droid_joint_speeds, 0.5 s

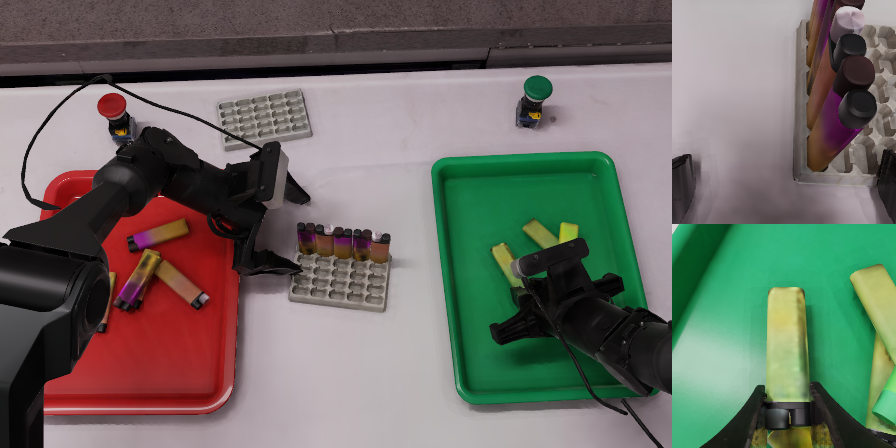R joints -2 93 -21 -44 -20 27, 297 -249 29, 59 22 -78, 33 -94 -1, 22. L joints -15 135 -92 -57 63 115, 396 29 20, -13 -70 -70, -99 14 4, 99. Camera -2 0 871, 43 -2 -90, -6 -100 0

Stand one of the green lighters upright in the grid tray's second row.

[0.26, -0.26, -0.06, -0.03, 0.31, -0.39, 0.89, 0.00, 0.00, 0.00, 0.00, 0.00, 0.00, 0.00]
